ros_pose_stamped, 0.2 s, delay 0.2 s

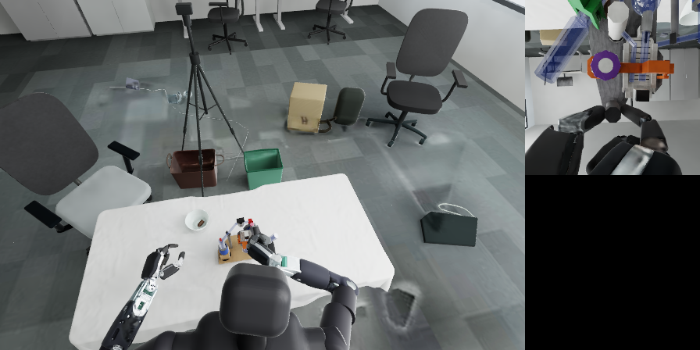R 380 -28 259, 96 13 -26, -13 99 4, 18, tips 17 20 127, 21 69 146, 6 38 86, -11 34 83, -29 33 81. L 347 270 244, 72 -58 -39, 70 54 47, 24, tips -34 11 128, -33 68 144, -11 34 84, 6 36 82, 22 39 80. Camera -67 -34 1186, 63 -3 -78, -5 -100 0
right_pose: {position: {x: 0.3797, y: -0.0284, z: 0.2590}, orientation: {x: -0.037, y: 0.793, z: 0.055, w: 0.606}}
right_gripper: {position: 0.0177}
right_thumb: {thumb_x: 0.0167, thumb_y: 0.0205, thumb_z: 0.1271}
right_index: {index_x: 0.0208, index_y: 0.0692, index_z: 0.1459}
right_middle: {middle_x: 0.0058, middle_y: 0.0384, middle_z: 0.0863}
right_ring: {ring_x: -0.0113, ring_y: 0.0343, ring_z: 0.0828}
right_little: {little_x: -0.0286, little_y: 0.0327, little_z: 0.0808}
left_pose: {position: {x: 0.3467, y: 0.2697, z: 0.2442}, orientation: {x: 0.478, y: 0.683, z: -0.039, w: 0.551}}
left_gripper: {position: 0.0237}
left_thumb: {thumb_x: -0.0345, thumb_y: 0.0111, thumb_z: 0.1285}
left_index: {index_x: -0.0329, index_y: 0.0678, index_z: 0.1444}
left_middle: {middle_x: -0.0115, middle_y: 0.0344, middle_z: 0.0844}
left_ring: {ring_x: 0.0061, ring_y: 0.0362, ring_z: 0.0823}
left_little: {little_x: 0.0220, little_y: 0.0385, little_z: 0.0796}

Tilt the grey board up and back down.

right_pose: {position: {x: 0.3792, y: -0.0196, z: 0.2592}, orientation: {x: -0.064, y: 0.792, z: 0.021, w: 0.607}}
right_gripper: {position: 0.0000}
right_index: {index_x: 0.0208, index_y: 0.0690, index_z: 0.1458}
left_pose: {position: {x: 0.3466, y: 0.2698, z: 0.2441}, orientation: {x: 0.478, y: 0.684, z: -0.039, w: 0.550}}
left_gripper: {position: 0.0306}
left_thumb: {thumb_x: -0.0345, thumb_y: 0.0119, thumb_z: 0.1285}
left_index: {index_x: -0.0328, index_y: 0.0672, index_z: 0.1443}
